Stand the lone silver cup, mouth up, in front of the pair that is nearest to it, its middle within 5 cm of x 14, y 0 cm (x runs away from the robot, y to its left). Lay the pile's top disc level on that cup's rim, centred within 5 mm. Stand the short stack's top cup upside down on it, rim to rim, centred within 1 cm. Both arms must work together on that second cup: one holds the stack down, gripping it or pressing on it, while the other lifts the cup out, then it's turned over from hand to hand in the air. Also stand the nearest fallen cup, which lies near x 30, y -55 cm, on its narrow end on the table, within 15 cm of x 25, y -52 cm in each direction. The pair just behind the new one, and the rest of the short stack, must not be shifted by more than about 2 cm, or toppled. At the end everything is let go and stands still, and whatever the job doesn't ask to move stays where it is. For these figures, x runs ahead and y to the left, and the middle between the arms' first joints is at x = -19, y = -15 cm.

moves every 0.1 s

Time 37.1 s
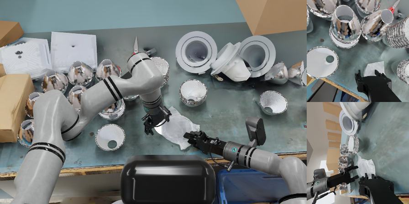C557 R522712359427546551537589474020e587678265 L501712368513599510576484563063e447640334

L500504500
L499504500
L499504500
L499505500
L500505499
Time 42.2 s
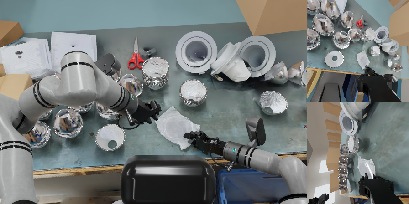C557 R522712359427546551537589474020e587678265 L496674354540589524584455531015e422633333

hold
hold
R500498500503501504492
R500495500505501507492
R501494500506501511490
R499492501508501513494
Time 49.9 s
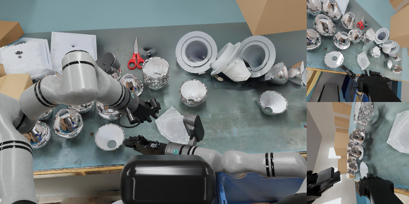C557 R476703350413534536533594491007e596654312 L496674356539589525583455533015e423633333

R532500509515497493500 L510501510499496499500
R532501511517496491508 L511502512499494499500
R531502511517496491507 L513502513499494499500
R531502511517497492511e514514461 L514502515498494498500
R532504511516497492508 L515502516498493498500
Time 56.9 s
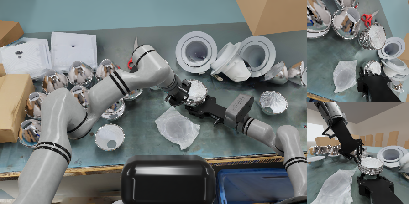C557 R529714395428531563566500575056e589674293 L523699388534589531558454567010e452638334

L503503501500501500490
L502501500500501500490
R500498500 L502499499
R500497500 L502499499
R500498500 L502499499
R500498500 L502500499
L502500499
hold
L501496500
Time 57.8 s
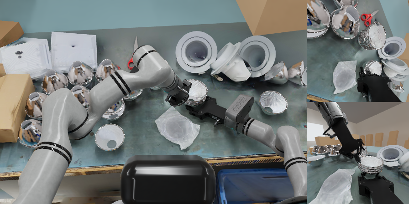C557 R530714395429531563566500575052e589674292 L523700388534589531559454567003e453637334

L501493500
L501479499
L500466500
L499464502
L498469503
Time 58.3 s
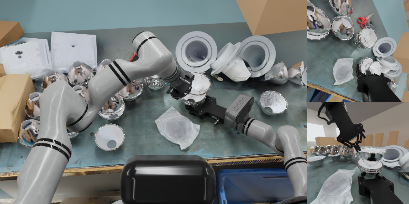C557 R529714395428531563566500575052e589674292 L524688387535589530559454567003e453631335

L498483502
L498493502
L497499501
L498499502
L498500502
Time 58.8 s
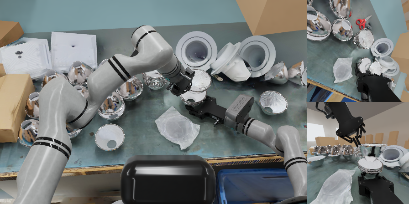C557 R529714395428531563566500575052e589674292 L523685387535589530559454567003e454629335

L498499501
L499499501
hold
hold
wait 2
R500499500500500500514 L498488499500500499498
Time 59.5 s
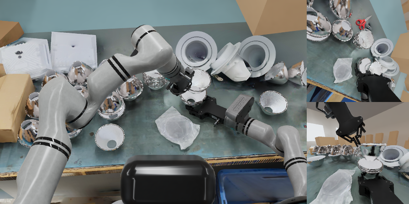C557 R529714395428531563566500575054e590674292 L523684387535589530559454567003e452629335

R499499500500500500513 L496477498501500497498
R507497494500500500509 L492474494502499490498
R516496487 L484480490501498484498
R525494480 L478489491500498484497
R527492477 L480492492500498485498
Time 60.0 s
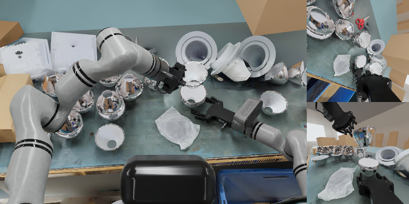C557 R535712389428531562566500576063e593673287 L518673383552579533547441566003e436636335

R524494481 L486494493500498488498
R513485482503499502495 L485493493500498487498
R504473480508496504495 L485489490501499484498
R500478484506497504500 L486494493500498488498
R492479490507497504492 L486495494500498489498
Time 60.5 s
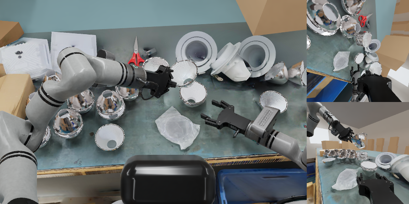C557 R540703380425522562563495578059e596672278 L511669379568565535531432566003e421648327

R483473493510496505493 L487490491501499486498
R482475494508496506495 L487493492500499488497
R482475494508496506492 L488493491500499488498
R481471494510495505492 L488490490501499485498
R482474494509496505495 L488493491500499487498e493527473
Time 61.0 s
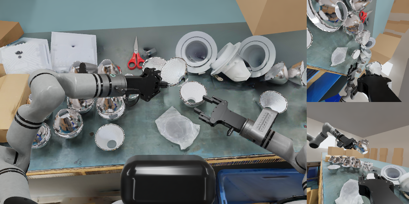C557 R531690377419506558557487581047e592675278 L505664375580547537514425565003e413660316

R482474494509496505492 L488493491500499487497
R480471493510495506492 L488490489500499486497
R482473494509495505495 L489493491499498487497
R482473494508495505492 L489491492500499487497
R480470494510495506493 L487489490501499485497
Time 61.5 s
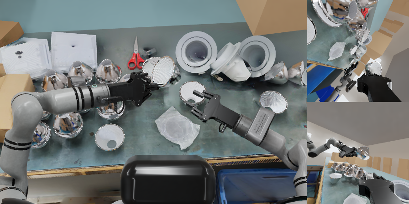C557 R522677374415490552552478582035e588678280 L499659371588527539496423563003e412671302

R482473494509496506495e485507508 L488491492500498487497
R482474494509496506491e485507508 L488492491499498487497
R479471493510495505492 L487488490501499485497
R482474494508495505495 L488491492500499487497
R483473494509495505492 L488491492499499487497
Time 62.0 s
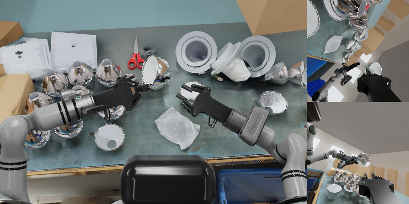C557 R513664371413475542548469582025e582680284 L492654367591506541478425562003e414678290

R481471494510495506492 L487489491501499485497
R482473494509495505495 L487491492500499487497
R485477495507497504494 L489493493499499489497e503505481
R487479497505498503495 L491493494500499490497e500503483
R488481498504498503500 L491495495500499491497
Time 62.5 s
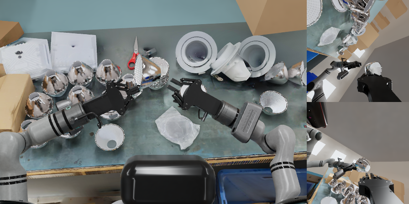C557 R506652369413465533546462580015e579681289 L487650363590488542462430561003e417682281

R491484499503498502500 L492495496500499493497
R493487499503498502500e503497507 L495495496500499494497
R495489500e506496505 L496496497500499495497e496499492
R496493501 L496497498500500496497e492498493
R497493500 L494499499
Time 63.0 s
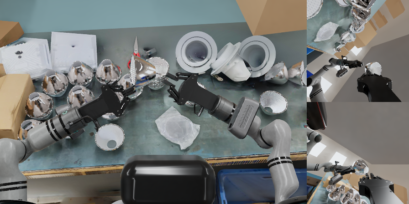C557 R503647369413462530545460580014e579680292 L485648361588480542456433560003e417682277

R497494500 L496499499500499498497
R497495500 L497498499500499497497
R497495500 L498497498500500497497e495498495
R497495500 L498497498500500497497e492497495
R497497500 L497500500
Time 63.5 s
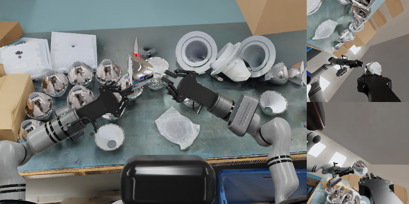C557 R502645370413462530545460580014e579679292 L484647360588477542454435560003e416682275

R498499500 L497500501
Re505497501 L498500500
Re505498500
hold
hold
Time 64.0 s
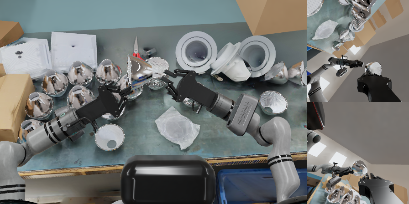C557 R502645370413462530545460580014e580679293 L483647361587477543453435560003e416681275

hold
hold
hold
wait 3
R493494501500501499500
R485489502
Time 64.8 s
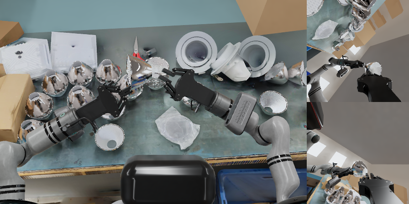C557 R500643370413462531545460580014e580679293 L483647361587477543453435560003e416681275

R483489502
R484490503500501499500
R488493502
R492496501
R495498502
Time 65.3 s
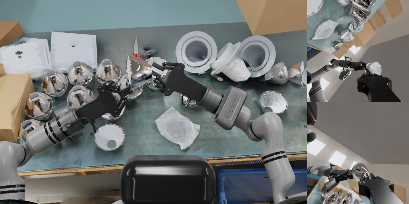C557 R494639371413463532546459579014e579679295 L483647361587477543453435560003e416681275

R495498501
R495498501
R495498501
R496498501e504497503
R498499500500500501486e505497502
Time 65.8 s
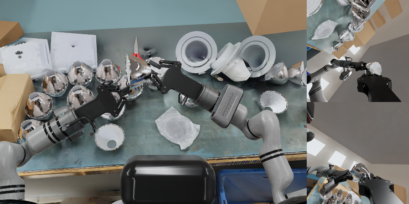C557 R492638372413463532546459579011e579678296 L483647361587476543453435560003e416681275

R499500499500500500486 L502501499
R500501500500500500494
R500500499500499500495
R500500499500499500495
hold
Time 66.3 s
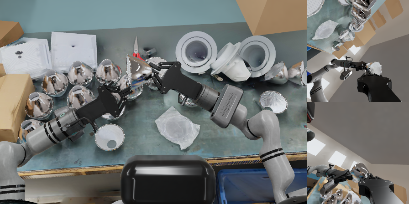C557 R492639372413463532546459579006e580678297 L483647361587477543453435560003e416681275

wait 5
L500500500500500500514
L500500501500500500513
L500500501500500500511
R501501503
R501501502
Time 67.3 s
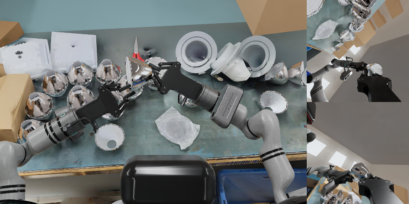C557 R492638372412463531545459579005e580678297 L484648361587477543453435560016e416681275

hold
hold
L495500498
L491502496
R497503499502499496496 L481506491
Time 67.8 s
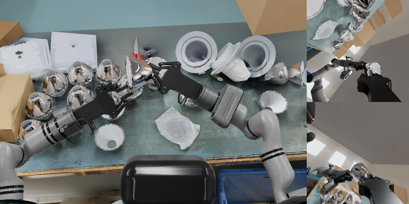C557 R492639372412464531545458579005e581677297 L481648359587476542453435560016e415681274

R494506497504498492496 L474508487
R492506495505497489496 L468507485
R491507494505497489496 L467504483
R492506495505497489496 L467503483
R494504497503498492496 L478503488
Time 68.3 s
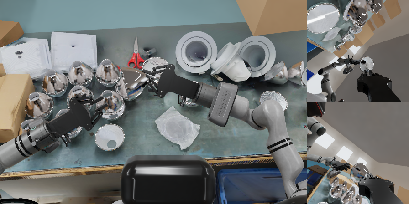C557 R488642370406478525533446577005e586672302 L466649352587476543453435560016e410678268

R495503497504498492496 L478501488
R493506495505497490496 L472499485
R492506495506497489496 L466499484
R494504497504498493496 L478500488
R494504497504497492496 L478500487
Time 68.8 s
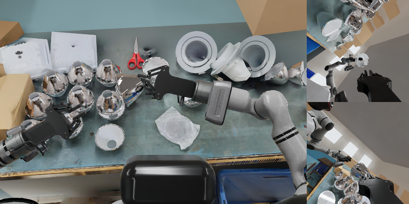C557 R485645368402491520521436574005e590666307 L453649346587476543453435560016e405675264

R492507495505497489496 L472500484
R491507495506497488496 L466499483
R495504497504498493496 L480499489
R493506496505497491496 L484500491
R489512494507496485496 L480500488
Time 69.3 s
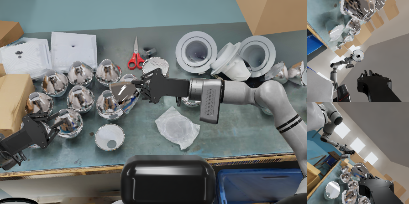C557 R481650366401508514504428570005e592657313 L441648340587476543453435560016e400671263

R486513493509495482496 L485499492
R487514494509495482496 L495500497
R487515494509495482497
R486516494510495482497
R486517494510494482497
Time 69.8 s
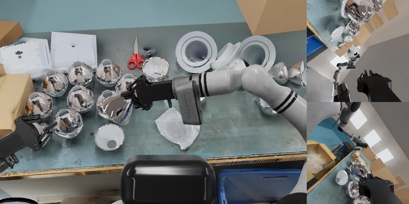C557 R474659362408538509474423558005e591641324 L438648339587476543453435560016e399670262

R486518494509494482497
R485520495509495482497e477474520
R485520495510494482497e472477519
R484522494509494483497
R483523494508494483497
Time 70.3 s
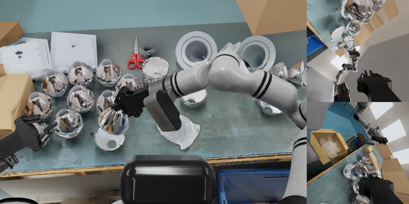C557 R468671360424564509445429544005e579628333 L438648339587476543453435560016e399669262

R483523494509494483497
R484520494508495484497
R488513494505496489497
R490510495504496492497
R492512497504497492497
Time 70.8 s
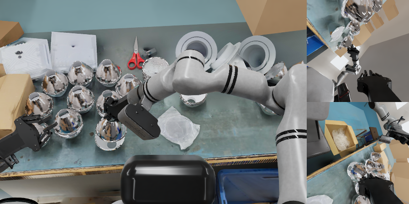C557 R462680358439579512428439532005e564620337 L438648339587477543453435560016e399669262

R492511496504498492497
R493508496503498494497
R494507497502498495497
R496506498502498496497
R496505497502498496497
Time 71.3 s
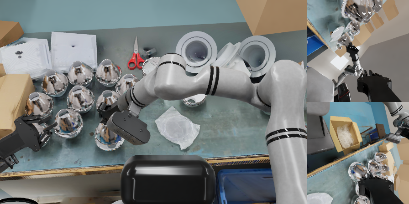C557 R460684358447584514421445528005e556618338 L438648339587477543453435560016e399669262

R497505498501499497497
R496504498501499497497
R497504498501499497497
R496503498501499497497
R498502499
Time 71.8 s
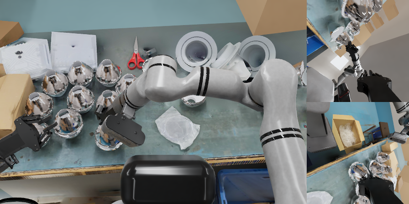C557 R459686357451586515418449526005e551617338 L438648339587477543453435560016e399669262

R499501498
hold
hold
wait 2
R498507501
R497514502
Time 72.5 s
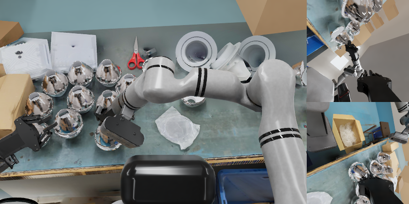C557 R458687357451586515418449526005e550617337 L438648339587477543453435560016e399669262

R498514501
R499510500
R499507500
R500506500
R500504500
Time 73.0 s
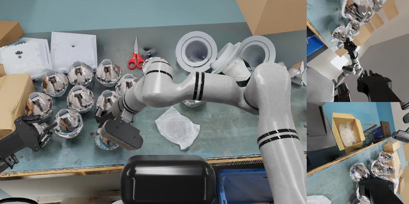C557 R457691358451586516418448525005e550620338 L438648339587477543453435560016e399669262

R501504499
R502503499500500500514
R502503499500500500510
R503503500500500499507
R504505501
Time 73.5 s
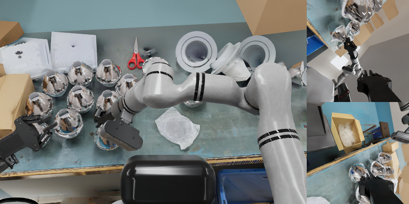C557 R457691357450585516419447525012e551620338 L438648339587477543453435560016e399669262

R504505500
R504505500
R509495498
R515485496
R518469496
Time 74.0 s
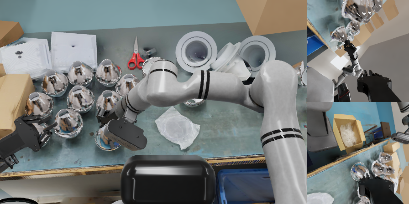C557 R461687356451586515418449525013e553618338 L438648339587477543453435560016e399669262

R520458497
R517462498
R513471499
R507486499e505497499
R502494500e502502500
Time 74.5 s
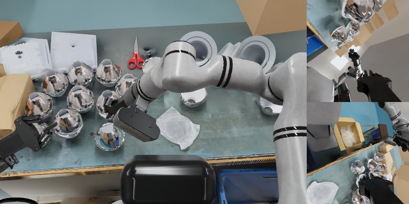C557 R467673355451586516418449525013e559610337 L438648339587477543453435560016e399669262

hold
hold
hold
hold
hold
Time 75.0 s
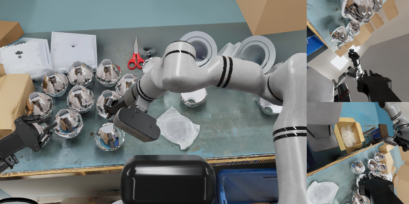C557 R467673355451586516418449525013e559611337 L438648339587477543453435560016e399669262

hold
hold
hold
hold
hold
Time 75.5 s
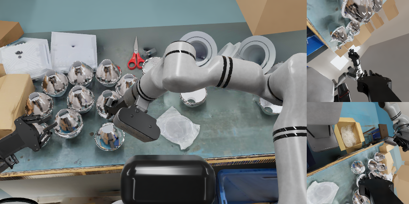C557 R467673355451586516418449525013e559611337 L438648339587477543453435560016e399669262

hold
hold
hold
hold
hold
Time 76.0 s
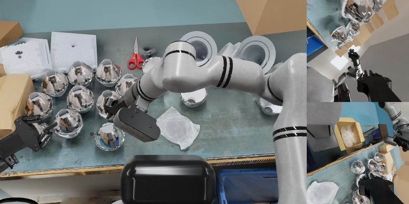C557 R467673355451586516418449525013e559611337 L438648339587477543453435560016e399669262

done
